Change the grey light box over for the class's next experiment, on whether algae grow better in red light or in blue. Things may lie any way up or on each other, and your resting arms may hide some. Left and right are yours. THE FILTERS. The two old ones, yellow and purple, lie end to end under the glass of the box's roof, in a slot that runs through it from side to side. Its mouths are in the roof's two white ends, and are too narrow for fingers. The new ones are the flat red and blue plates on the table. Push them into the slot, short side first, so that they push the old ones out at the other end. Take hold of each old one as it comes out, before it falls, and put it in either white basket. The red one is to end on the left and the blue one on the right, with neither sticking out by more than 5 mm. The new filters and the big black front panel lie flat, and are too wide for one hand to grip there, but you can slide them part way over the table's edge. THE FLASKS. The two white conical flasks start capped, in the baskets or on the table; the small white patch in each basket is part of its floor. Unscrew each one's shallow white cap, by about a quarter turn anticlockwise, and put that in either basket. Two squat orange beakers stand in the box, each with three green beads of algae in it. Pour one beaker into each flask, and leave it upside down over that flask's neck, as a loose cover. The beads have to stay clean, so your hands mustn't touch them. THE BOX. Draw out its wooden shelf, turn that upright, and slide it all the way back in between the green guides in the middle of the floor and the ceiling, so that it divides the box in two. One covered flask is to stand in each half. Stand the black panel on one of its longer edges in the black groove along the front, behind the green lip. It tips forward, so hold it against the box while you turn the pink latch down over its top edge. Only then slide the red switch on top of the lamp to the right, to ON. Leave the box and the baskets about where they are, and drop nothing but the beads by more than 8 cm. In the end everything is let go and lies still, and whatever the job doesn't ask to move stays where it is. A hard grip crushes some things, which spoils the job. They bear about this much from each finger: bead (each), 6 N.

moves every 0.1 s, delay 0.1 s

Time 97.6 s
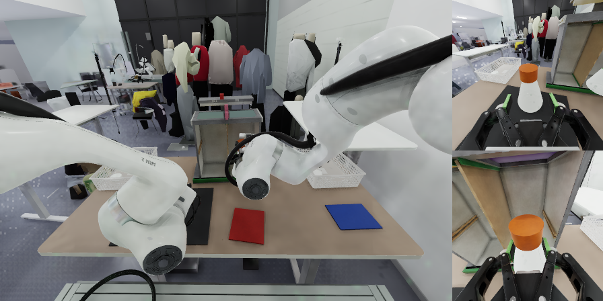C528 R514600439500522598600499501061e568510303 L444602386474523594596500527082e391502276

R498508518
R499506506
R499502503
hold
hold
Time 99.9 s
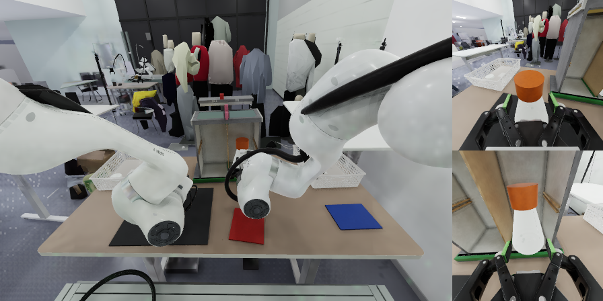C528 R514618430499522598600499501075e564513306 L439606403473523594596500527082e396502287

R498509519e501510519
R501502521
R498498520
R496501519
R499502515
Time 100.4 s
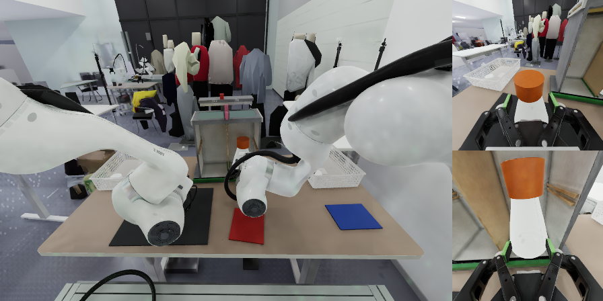C528 R514620440499521598600500501075e562518313 L439606403474523594596500527082e396502288

R500502508e506503509
R500497485e511492496
R501494468
R503490451
R504489447500501501500
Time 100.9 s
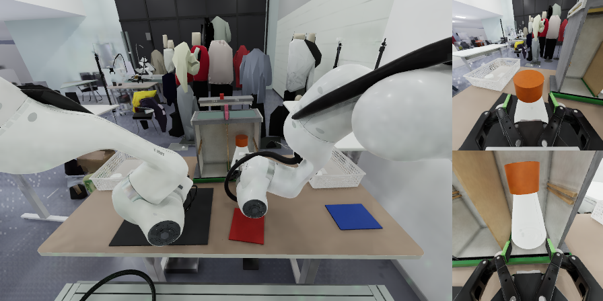C528 R514619431498522597600500502075e566515310 L439606403474523594596500527082e396503288

R525495454494508506500
R544498463489514510500
R557501472486517512500
R559503476485518514500
R559506477484519515500
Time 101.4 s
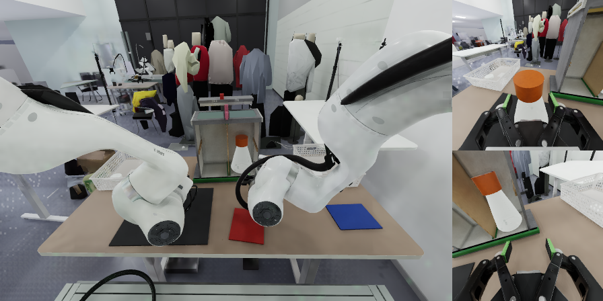C528 R536619412516541590595517475075e577506295 L439606403474523594596500527082e396503288

R558504477484519514500
R558504476484519514500
R558504475484518514500
R558505475484518514500
R558504475484518515500
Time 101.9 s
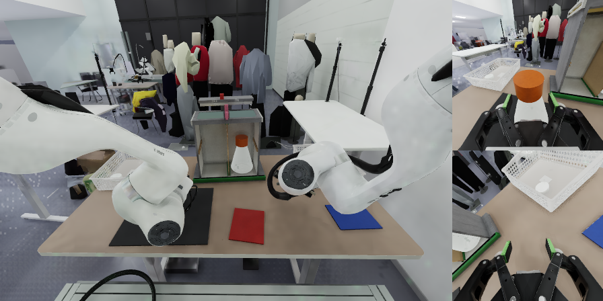C528 R570622399529573562569529434075e592502281 L439606403474523594596500527082e396503288

R556505475483518515500
R556504476484518515500
R556504476484518515500
R556504475484517515500e516502481
R555504475483517516500e514502486
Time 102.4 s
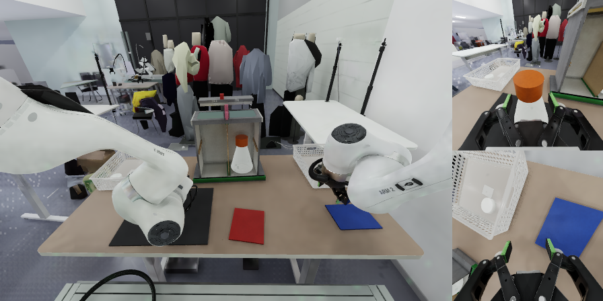C528 R598624387523592532537522410075e602502272 L439606403474523594596500527082e396503288

R554504476484517516500
R553503478484517515500
R551503480485517515500
R536502487489512511500
R523502493493507507500
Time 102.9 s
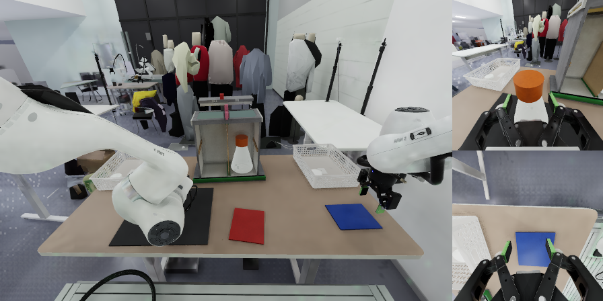C528 R626626376503600503503503400075e607503270 L439606403474523594596500527082e396503288

R505502497497503503500
hold
R498500500
hold
hold
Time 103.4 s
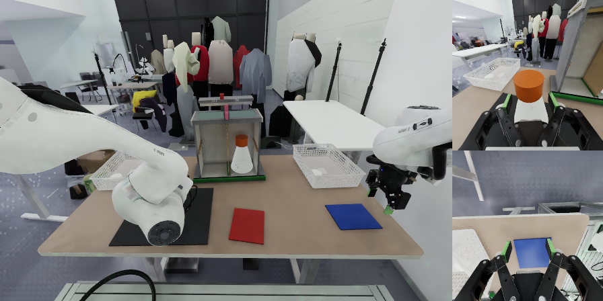C528 R628626375500600500500500400075e607503273 L439606403474523594596500527082e396503288

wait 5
L500499500500500500460
L500499500500500500460
L500500500500500500460
L500500499500500500460
L500500499500500500460
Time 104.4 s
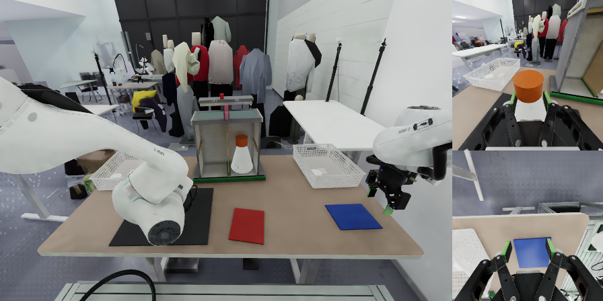C528 R628626375500600500500500400075e607503273 L439606403474523594596500527061e396503288

L500500499500500500460
L499500500500499500460
hold
hold
hold
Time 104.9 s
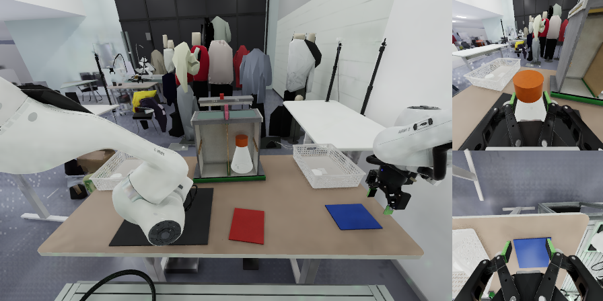C528 R628626375500600500500500400075e607503273 L439606403473523594596500528061e395502287

hold
L501492500
L501483500
L515475504500503500490
L527476507500506500490
L541488513500507500490
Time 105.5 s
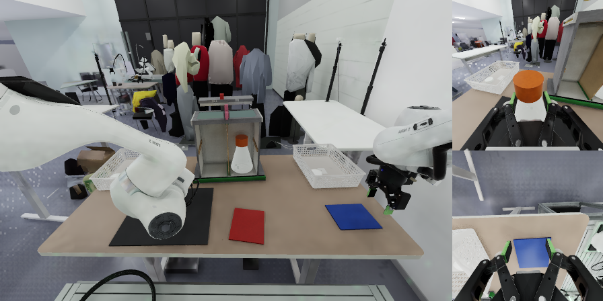C528 R628626375500600500500500400075e607503273 L445597404477523595597500524061e395502286

L547499516500508500490
L552504518500509500490
L550502519500509500490
L549499517500509500490
L548500516500509500490
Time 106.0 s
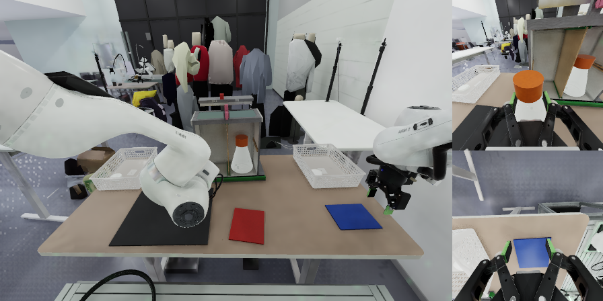C528 R628626375500600500500500400075e607503273 L470598412492523597600501508061e402505296

L535500512500506500490
L522500509500504500490
L509498504
L504498501
hold
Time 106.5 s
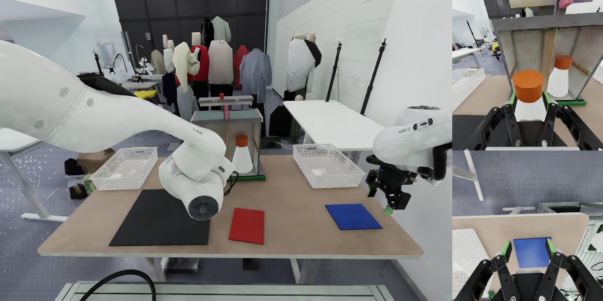C528 R628626375500600500500500400075e607503273 L481598416498523597600501502061e406507303

hold
L500501511
L499502521
L499504536500500499490
L500503542
L502501544
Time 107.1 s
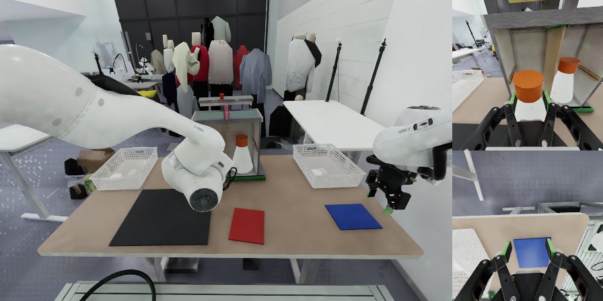C528 R628626375500600500500500400075e607503273 L480599428498523597600500502061e408510308

L502501543
L501504530
L501508518
L502507506
L502503504
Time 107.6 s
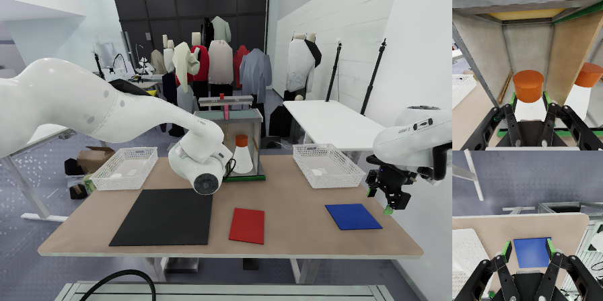C528 R628626375500600500500500400075e607503273 L481601442498523597600500502061e410515317

L500502502
hold
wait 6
R499507500
R498514500
R498521501
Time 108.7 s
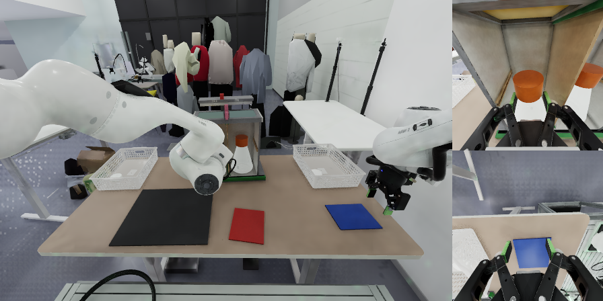C528 R627629375500600500500500400075e607503274 L481601442498523597600500502061e410515318

R498523502
R499516501
R500509501
R501504501
R501505501
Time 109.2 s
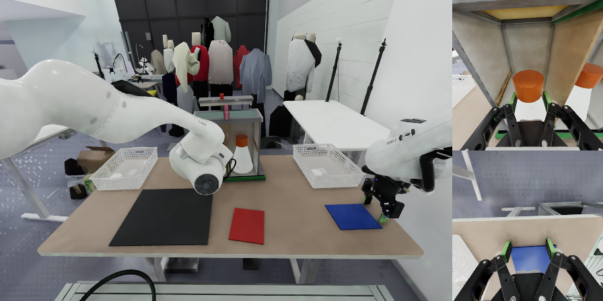C528 R627635375500600500500500400075e604503280 L481601442498523597600500502061e411515318

R501505501
R500503501
hold
hold
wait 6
R499500500 L500502499500500500514
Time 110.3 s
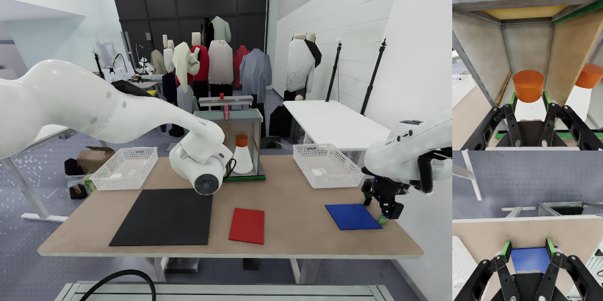C528 R627637375500600500500500400075e604503281 L481601442498523597600500502061e411515318

R497499500500499500500 L500502499500500500511
R491499502500496500500 L500502499500500500511
R487499503500494500500
R485499504500493500500 L501496491
R486499504500493500500 L500498482
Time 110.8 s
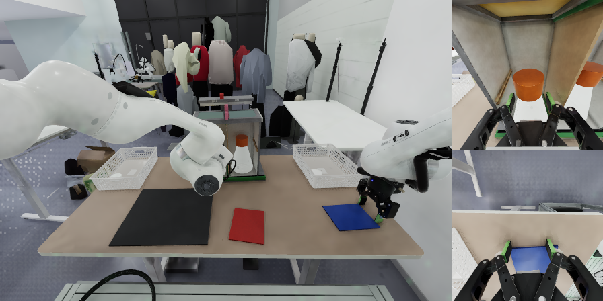C528 R622636376500600500508500400075e604503281 L481602441499523597600500502072e411515317

R486499504500493500500 L499508472
R485500503500493500500 L498517468
R485500503500493500500 L498534477
R486500503500492500500 L498542487
R486500502500492500500 L499537505
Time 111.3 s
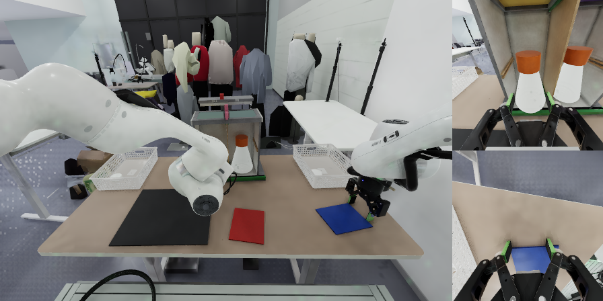C528 R614636378500600500522500402075e603503282 L480614429498523597600500502072e412515316

R486500502499493500500 L500525515
R485499501500493500500 L502506521
R485500501500493500500 L501502521
R485500500500492500500 L500500521
R485500500500492500500 L500501521
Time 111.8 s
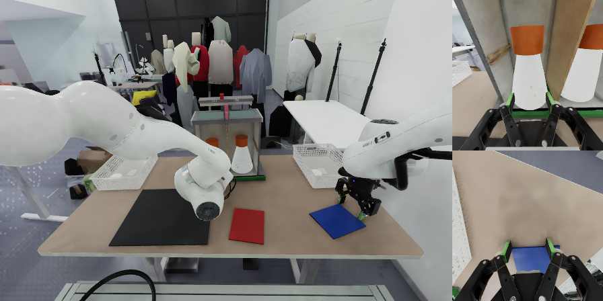C528 R607636379500600500536500407075e602502283 L480620438498522598600500502072e416521323

R485500499499493500500 L501501513
R485500498499493500500 L501501505
R500500500500500500500 L500500500
R500500500500500500500
R502500500500496500500
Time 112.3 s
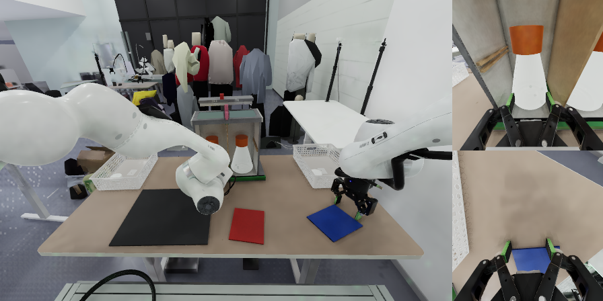C528 R605637379500600500541500409075e602502283 L480621442498522597600500502072e416522326

R504500501
R504500500
hold
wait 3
R501499498 L501498487
R502499496 L501496474
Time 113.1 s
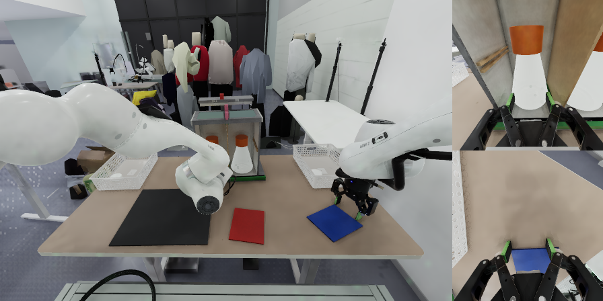C528 R605637379500600500542501409075e602502282 L480621441499523597600500501072e415520323

R502499492 L500491456
R501498490 L499489449
R494499492499497500500 L492482458491497499500
R489499496499495500500 L484475471482496498500
R486499499500494500500 L478465491474496496500
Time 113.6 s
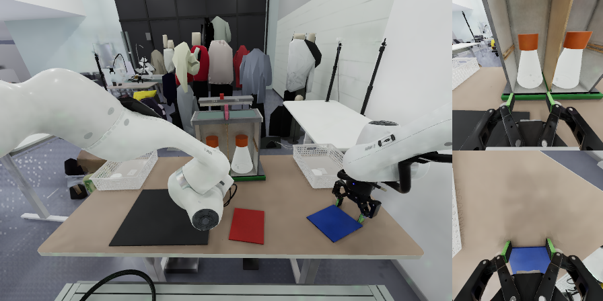C528 R604636376500600500545500411075e604502280 L479613420497535594600499504072e409512310

R487500498500494500500 L474466498473497495500
R487500497500493500500 L476473501475499494500
R487499497500493500500 L478474501479501493500
R487499496500493500500 L480477499483503492500
R487500495500493500500 L481478499486505492500
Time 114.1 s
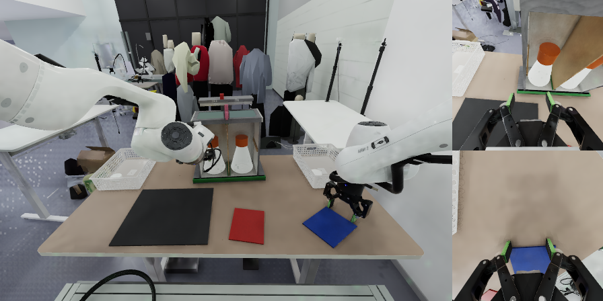C528 R597636375500600500556500417075e603502279 L466596420503569573599489507072e396504296

R487499495500493500500 L483481500488506492500
R487499496500493500500 L484482501489506491500
R488499495500493500500 L487483502490507491500
R488499495500493500500 L488482502491507491500
R488500493500493500500 L487479504490508489500
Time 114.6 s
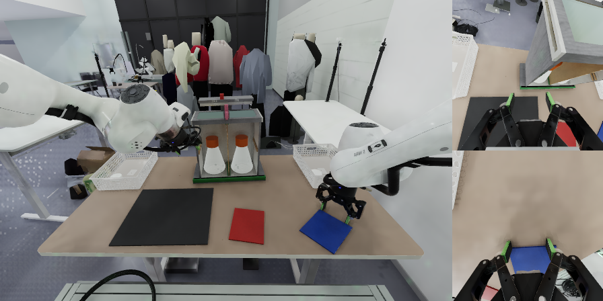C528 R590637373500600500566500425075e604502278 L457586422522578558597474499072e389502290

R488499494500493500500 L486477506489508487500
R488499493500493500500 L486472512487509482500
R488499493499493500500 L486469516486510479500
R488499493499493500500 L488468521486510475500
R489499493500493500500 L489470526487508472500
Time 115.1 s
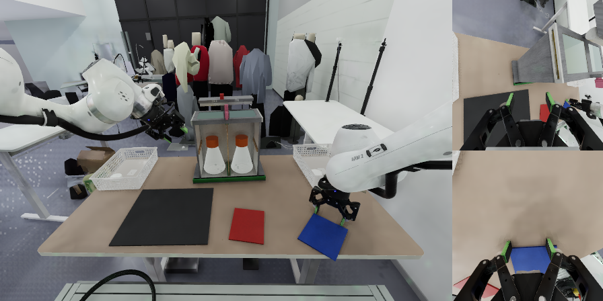C528 R583636370500600500576499435075e605502277 L448571428555576535582443496072e386503294

R489499493500493500500 L491477529489508469500
R489500492500493500500 L491482528491507467500
R489499492500493500500 L491488527493508466500
R489499491500493500500 L491492525496510467500
R490499491500493500500 L491496523498511468500
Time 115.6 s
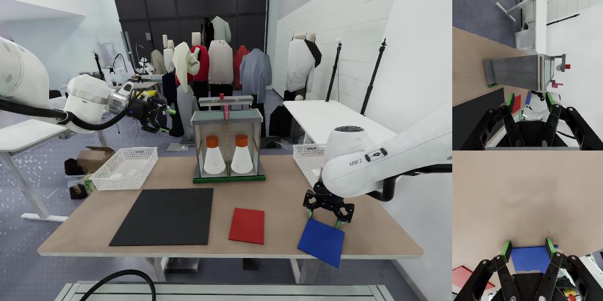C528 R577636367500600500584500445075e606503275 L442563440593535514535406500072e391511315

R490500491500493500500 L489498522498511469500
R490499491500493500500 L493497516499509477500
R490499489500493500500 L497498512500506485500
R491499489500493500500 L503494504500502494500
R491499491500493500500 L502496501
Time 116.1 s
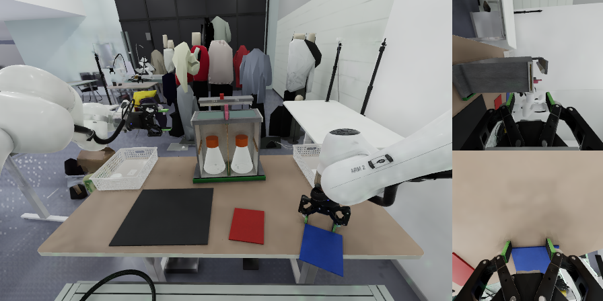C528 R572637362500600500590500456075e607503273 L438563448600500502500400500072e392524336

R494499493500495500500
R496499495500497500500
R499499497
hold
hold
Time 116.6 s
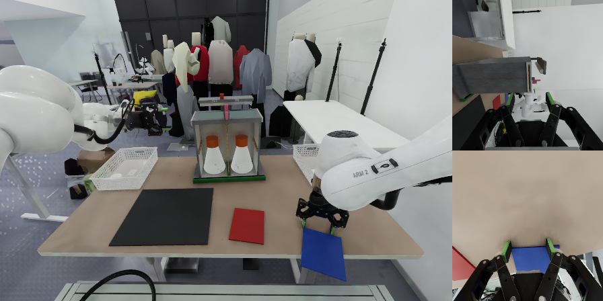C528 R570637360500600500592500461075e608503272 L438562448600500502500400500072e391524336

hold
hold
hold
hold
hold
R500491501 L500500500500500500465
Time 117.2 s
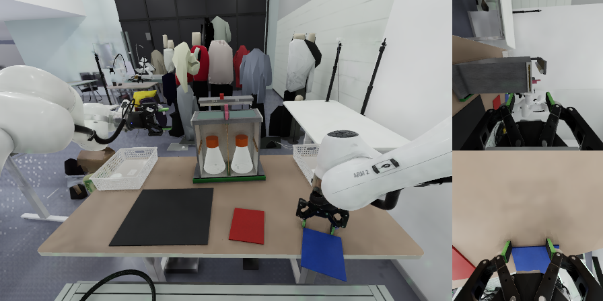C528 R570636360500600500592500461075e609503271 L438562448600500502500400500072e391524336

R500482502 L500500500500500500465
R484478511500498500500 L500500500500500500468
R468482518499496500500 L500500500500500500477
R451492524499495499500 L500500500500500500486
R449498527499495499500 L500500500500500500495
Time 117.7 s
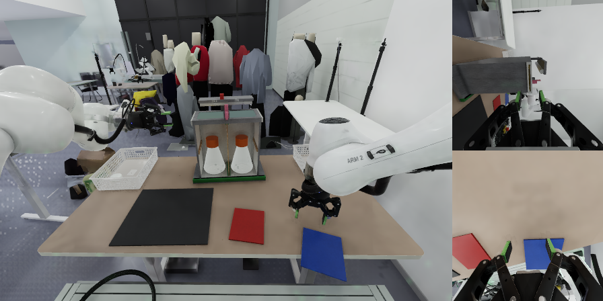C528 R558628366500600500594500466075e605503274 L438562448600500502500400500036e392524336

R450499527499495500500
R451498527499495501500
R450498526500495500500
R450499525500495500500
R451499525499495500500
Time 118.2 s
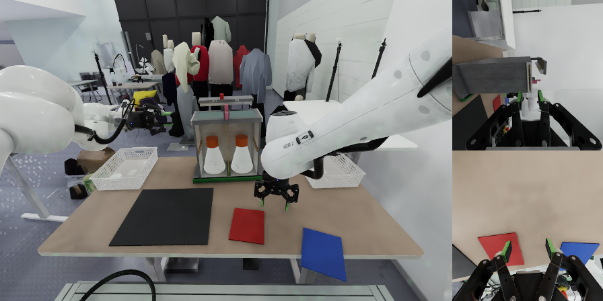C528 R532627379501600501597500475075e585503289 L438562448600500502500400500036e392524336

R453498525499495500500
R465499519499497500500
R476500511499498500500
R492500505
R497500502
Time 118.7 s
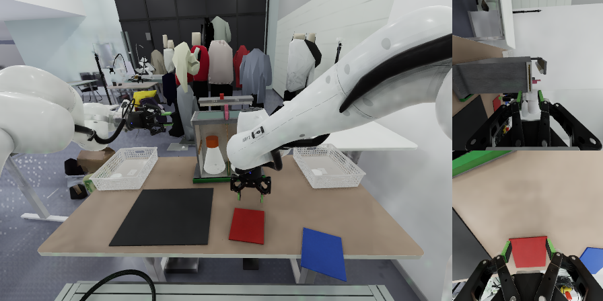C528 R516626388501600500598499481075e571507296 L438562448600500502500400500036e392524336

hold
hold
hold
hold
hold
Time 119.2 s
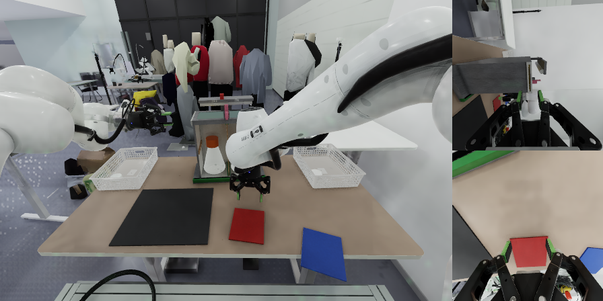C528 R516627388501600499598499481075e570508297 L438562448600500502500400500036e392524336

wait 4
R500506501
R499513501
R499521501
R498523500
R499515500
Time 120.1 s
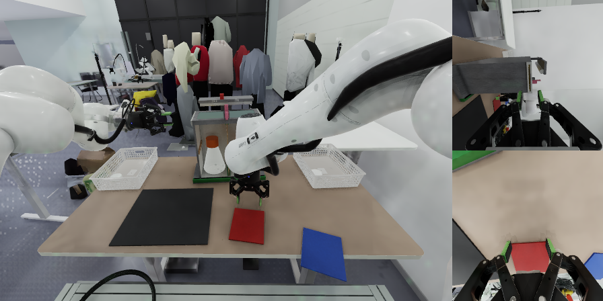C528 R516634388501600499598499481075e567509299 L438562448600500502500400500036e392524336

R500507500
R500503500
R500504499
R500504500
R500503500
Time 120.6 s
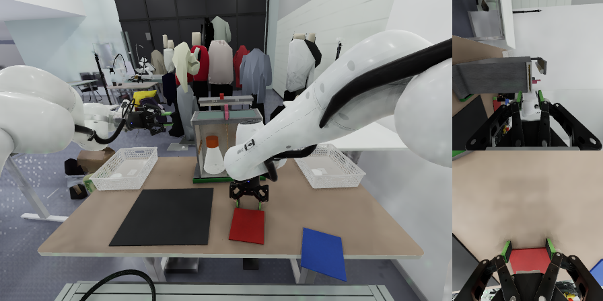C528 R516637388501600499598499481075e566510300 L438562448600500502500400500036e392524337

R500503499
R500503499
R500503500
R500503500
R500503499
R500503499
R500503499
R500503499
R500501499
R500500498
R498500493501498500500
R496500487501497500500
R496500484500497500500
R497500485500497500500
R497500487500496500500
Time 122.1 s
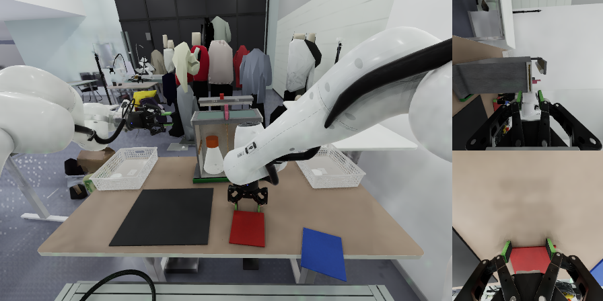C528 R514637383500600500599500485075e567509298 L438562448600500502500400500036e392524337

R497500486500496500500
R497500486500496500500
R497500487500496500500
R497500486500496500500
R497500486500495500500
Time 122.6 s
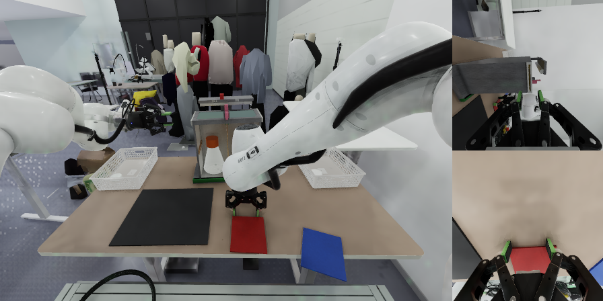C528 R511637377500600499600500493075e569507295 L438562448600500502500400500036e392524337

R498500485501495500500
R498500485501496500500
R498500486500497499500
R498500486500496499500
R498499486500496500500
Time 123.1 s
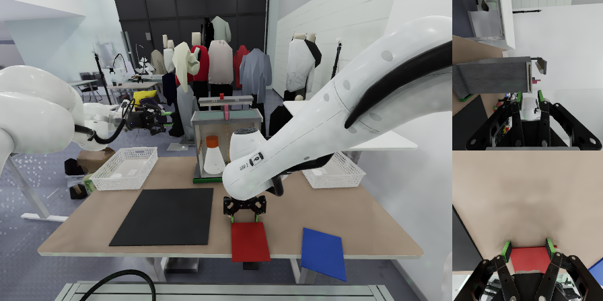C528 R510637371500600500600500501075e571506293 L438562448600500502500400500036e392524337

R499500484500496500500
R500500486500496500500
R499499487500496500500
R500500490
R500500493500498500500
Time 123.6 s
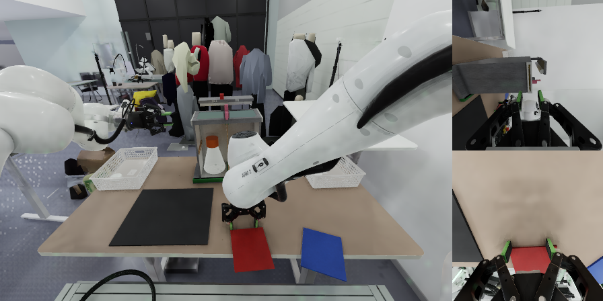C528 R509637364500600499600500508075e573505291 L438562448600500502500400500036e392524337

R501500497
R500499498
R501499498
hold
hold
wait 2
